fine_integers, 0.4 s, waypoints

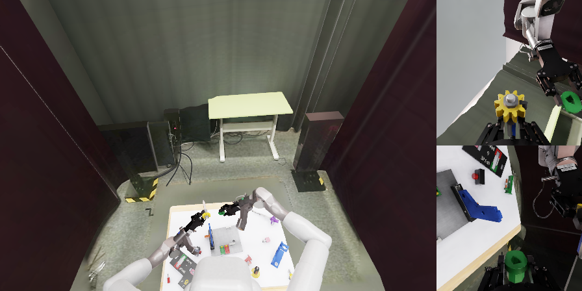R 480 -31 284, 7 75 -66, 21 64 74, 33. L 449 73 354, 48 -75 46, -4 -54 -84, 20. Camera -55 -9 1386, 71 -2 -71, -6 -100 -3
47972,-3123,28428,-3474,-28182,-12828,3315,44945,7291,35392,-6754,13795,-25002,1970

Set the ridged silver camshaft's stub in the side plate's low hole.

51758,3298,32089,-1279,-28425,-14301,0,41510,6215,32172,-2874,18927,-22941,0
